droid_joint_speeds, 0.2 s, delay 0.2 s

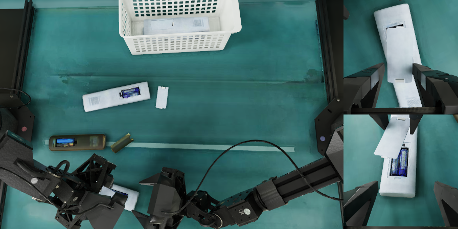R joints 28 31 12 83 -32 -57, -161 80 58, 15 83 -53, 98 -21 -5, 56. L joints -29 -3 39 8 37 -6, -154 160 74, -7 -29 -95, -87 48 -8, 27. Camera -164 3 809, 26 0 -96, 1 -100 0

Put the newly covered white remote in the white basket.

[0.02, 0.08, -0.11, 0.15, -0.08, -0.14, 0.00, 0.00, 0.03, 0.02, -0.01, -0.06, -0.19, 0.63]
